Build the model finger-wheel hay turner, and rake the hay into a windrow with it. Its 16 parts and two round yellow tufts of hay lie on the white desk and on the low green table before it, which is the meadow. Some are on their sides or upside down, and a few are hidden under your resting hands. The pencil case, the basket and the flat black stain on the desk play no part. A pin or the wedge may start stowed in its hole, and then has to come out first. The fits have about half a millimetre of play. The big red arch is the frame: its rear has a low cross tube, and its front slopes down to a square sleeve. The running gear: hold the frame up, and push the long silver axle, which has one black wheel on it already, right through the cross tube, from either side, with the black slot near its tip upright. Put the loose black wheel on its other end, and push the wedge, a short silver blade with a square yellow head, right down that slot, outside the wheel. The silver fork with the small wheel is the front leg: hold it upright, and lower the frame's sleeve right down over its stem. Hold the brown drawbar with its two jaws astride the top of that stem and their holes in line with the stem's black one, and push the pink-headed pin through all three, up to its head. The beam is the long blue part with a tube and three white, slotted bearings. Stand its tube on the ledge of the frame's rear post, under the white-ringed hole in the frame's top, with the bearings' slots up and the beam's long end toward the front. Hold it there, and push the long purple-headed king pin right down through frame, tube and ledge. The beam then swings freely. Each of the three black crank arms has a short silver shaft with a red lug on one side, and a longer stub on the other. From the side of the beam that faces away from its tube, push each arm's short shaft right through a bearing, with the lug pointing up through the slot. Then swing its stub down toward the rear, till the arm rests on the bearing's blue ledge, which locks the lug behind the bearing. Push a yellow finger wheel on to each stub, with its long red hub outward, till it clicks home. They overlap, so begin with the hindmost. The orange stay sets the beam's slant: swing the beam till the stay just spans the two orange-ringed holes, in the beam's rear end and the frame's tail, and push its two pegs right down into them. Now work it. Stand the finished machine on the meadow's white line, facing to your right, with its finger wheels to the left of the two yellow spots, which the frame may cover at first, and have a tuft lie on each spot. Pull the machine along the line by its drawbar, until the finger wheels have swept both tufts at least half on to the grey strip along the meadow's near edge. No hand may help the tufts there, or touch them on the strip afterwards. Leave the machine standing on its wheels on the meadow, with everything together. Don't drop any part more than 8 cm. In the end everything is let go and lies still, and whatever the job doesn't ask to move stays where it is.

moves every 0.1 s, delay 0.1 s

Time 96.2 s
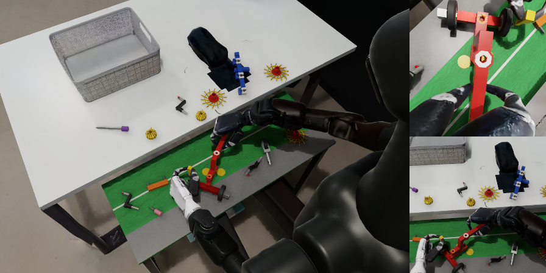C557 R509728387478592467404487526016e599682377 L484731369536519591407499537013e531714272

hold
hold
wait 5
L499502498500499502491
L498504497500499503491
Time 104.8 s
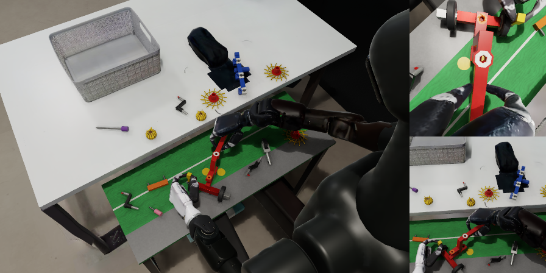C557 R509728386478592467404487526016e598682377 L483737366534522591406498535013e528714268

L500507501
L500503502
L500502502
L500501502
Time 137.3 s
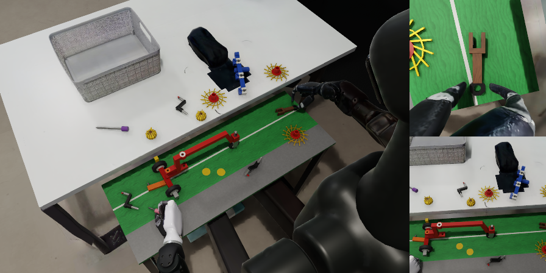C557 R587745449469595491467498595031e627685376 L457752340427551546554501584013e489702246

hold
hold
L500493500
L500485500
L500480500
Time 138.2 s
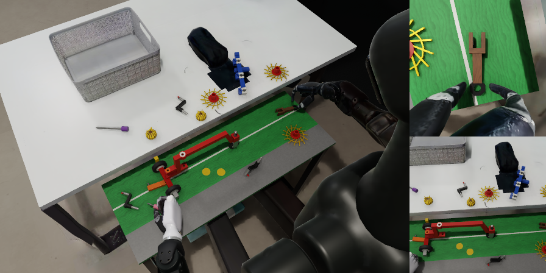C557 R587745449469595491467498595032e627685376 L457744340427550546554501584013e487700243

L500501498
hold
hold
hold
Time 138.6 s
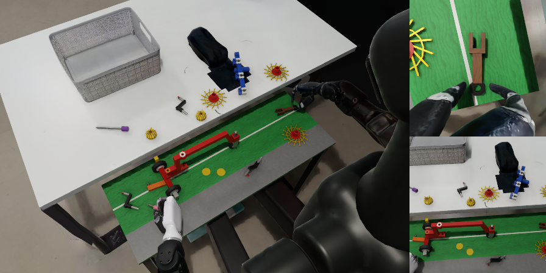C557 R587745449469595491467498595032e627685376 L457744340427551546553501584013e487700242

hold
L506491504500502500491
L513481507500504500491
L526471516501507501491
L538468522502509501491
L539474523503510501491
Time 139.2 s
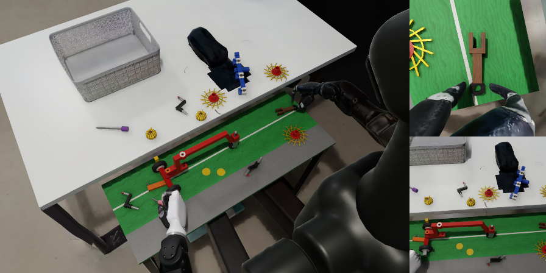C557 R587745449469595491467498595032e627685376 L464737343429551549558502581013e486699242

L535480522502508501491
L531484521501507501491
L524487517502506500491e490498512
L523488517503505500491e488498514
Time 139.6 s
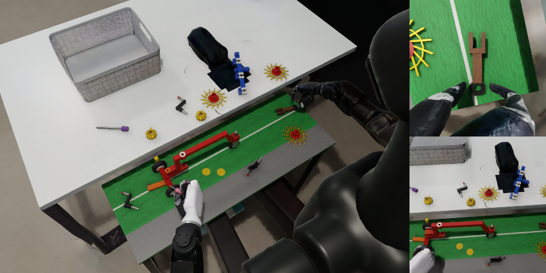C557 R587745449469595491467498595032e627685376 L477731350435550557566501575013e485700245

L527489518502506501491
L532487521502508501491
L525490517502506501491
L524491517502505501491e492500519
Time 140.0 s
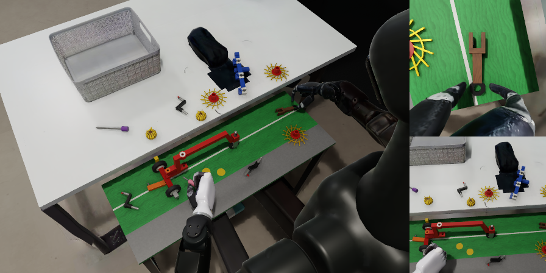C557 R587745449469595491467498595032e627685376 L488727356440549563572500569013e483700251

L528493519502506501491e490499523
L535490523503509500491
L524491517502506500491
L525492517502505500491
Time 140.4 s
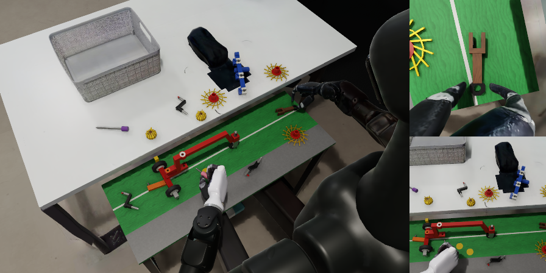C557 R587745449469595491467498595032e627685376 L498726362444548568577500564013e481701258

L529494519502506501491e495500527
L535494522502508501491e494499533
L525494518502506501491
L524495518502506500491
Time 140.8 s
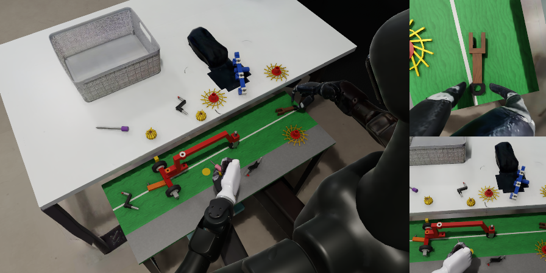C557 R587745449469595491467498595032e627685376 L508724368449547572582501557013e481702267

L528498519502506500491
L531497520502507501491e500499531
L528497517502506500491e497496529
L520497515502506501491
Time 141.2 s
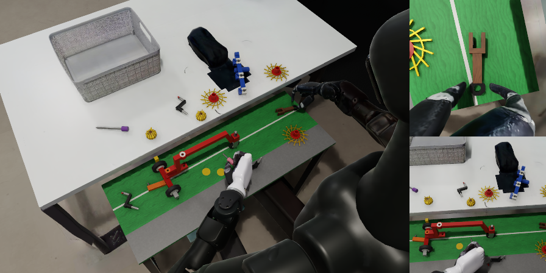C557 R587745449469595491467498595032e627685376 L520725374456546577587500550013e483703276

L515499512501504501491
L514500510501504500491
L513499508501503500491
L510500507501503500491e497496513
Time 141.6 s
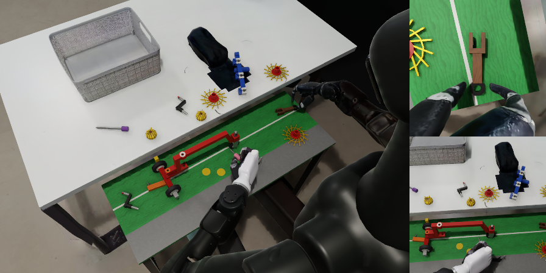C557 R587745449469595491467498595032e627685376 L524725377458546579588500547013e482702281

L510499506502503500491e496495513
L507498507
L506499506
L507499506501502500491
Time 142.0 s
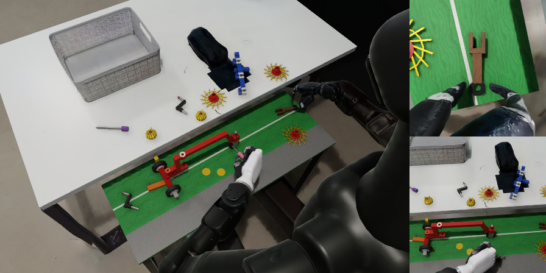C557 R587745449469595491467498595032e627685376 L527726379460545580590500544013e482701284

L506499504
L503497503
L503497502
L502497502
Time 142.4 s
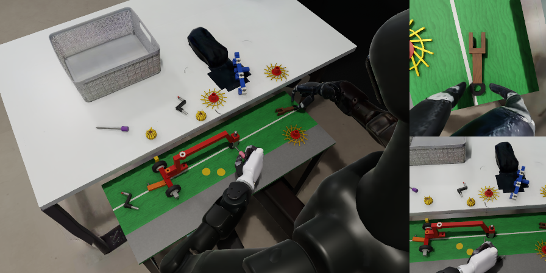C557 R587745449469595491467498595032e627685376 L528726380461545580590500543013e483701285

L502498502
L502498502
L502498501
L501499501
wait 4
R498505499500500499500
R496509499
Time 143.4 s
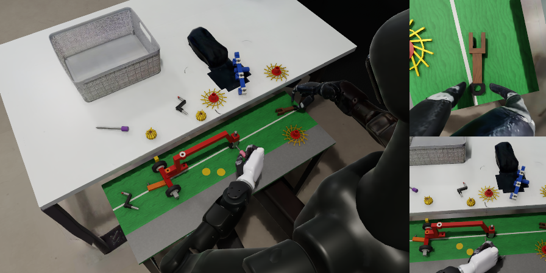C557 R587746449469595491467498595032e627685376 L528725380462545581590500543013e483701286

R495510498
R494507499
R495506499
R496506499
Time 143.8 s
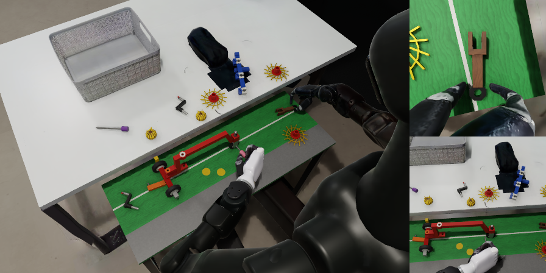C557 R586749449470595491468499595032e624685377 L528725380462545581590500543013e483701286

R496507499
R497505499
R497503500499500500484
R498502500499500500484
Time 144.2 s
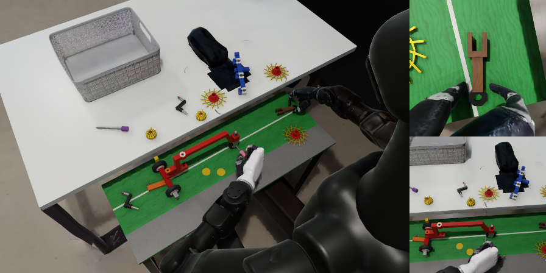C557 R586751448470595491468499595031e623684377 L528725380462545581590500543013e483701286

R499501500500500500475
R499500500501500500482
R500500500500500500491
R500500500500500500491
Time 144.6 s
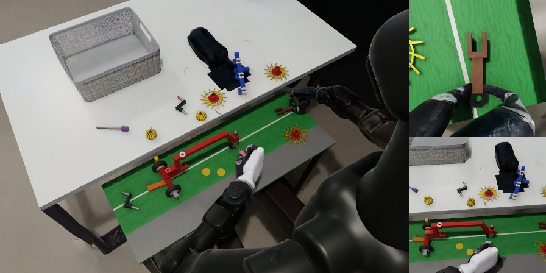C557 R585752448469595490468499595013e622684377 L528725380462545581590500543013e483701286

R500500500500500500491
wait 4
R500493500
R500485500
R501481501
R504481501
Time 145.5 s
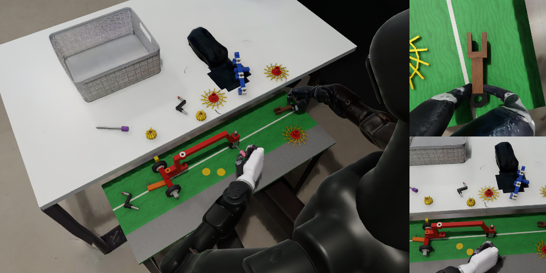C557 R583748448469595489467500594013e623685377 L528725380462545581590500543013e483701286

R506489501
R505496501
R504500500
R503500500
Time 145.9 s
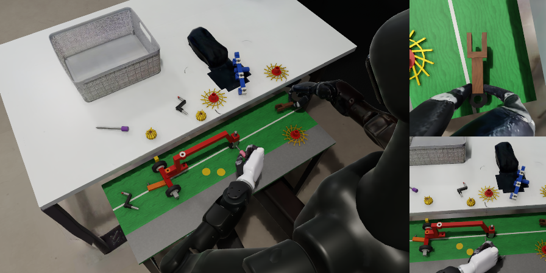C557 R583744448469595490466499594013e626685376 L528725380462545581590500543013e483701286

R503500501
R502500501
hold
hold
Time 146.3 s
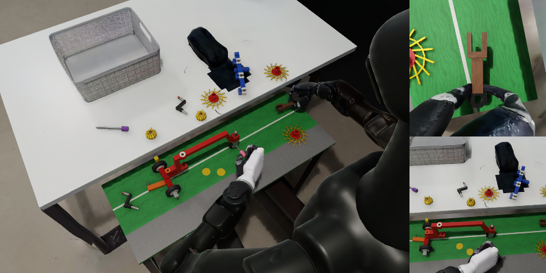C557 R584744448470595490467499594013e627686375 L528725380462545581590500543013e483701286

hold
R501489490499498500491
R501479480499496500491
R499468467500493500491
R499464457499491499491
R491464452500489499491
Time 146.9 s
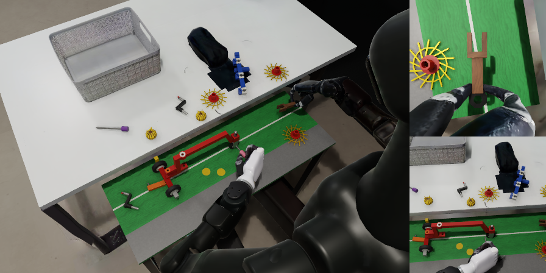C557 R582734439470594486461501592013e633688371 L528725380462545581590500543013e483701286

R484465452501489498491
R472469453502489498491
R462471455502490499491e483512491
R451476460502494500491e464516492
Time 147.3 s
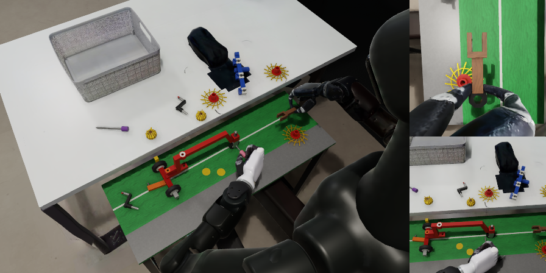C557 R575720421476596483449503586013e638690367 L528725380462545581590500543013e483701286

R437481460502496502491
R427489468501498504491
R425492481501501505491
R435498495500503504491e431509487
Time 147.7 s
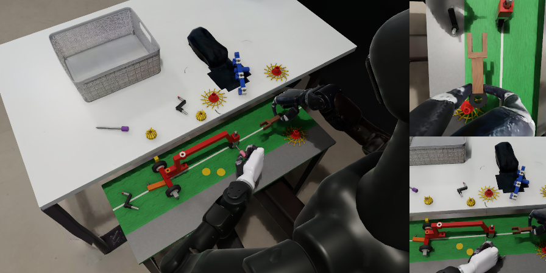C557 R554716410478597487449500586013e620694364 L528725380462545581590500543013e483701286

R441502501499502504491e438504487
R456509499498500503491
R469513496497499502491
R484514497e478504486
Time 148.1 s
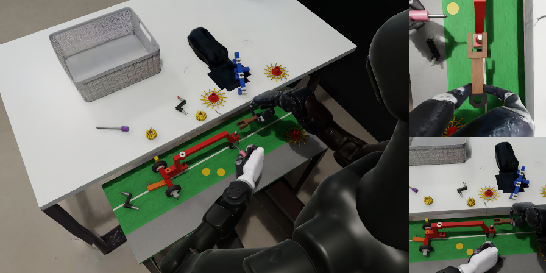C557 R539718411475596486451500587013e604696361 L528725380462545581590500543013e483701286

R493513498e482506482
R493509493
R493506491
R496502497
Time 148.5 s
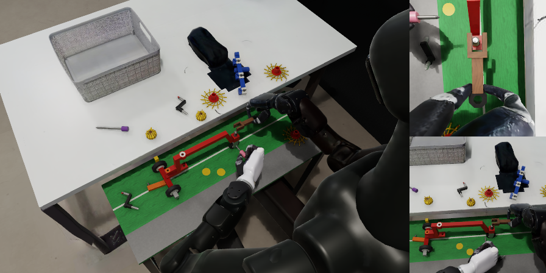C557 R537722411474595485451501587013e599697357 L528725380462545581590500543013e483701286

R498501499
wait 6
R499502498499500500491
R498505497
R498504498e488502490
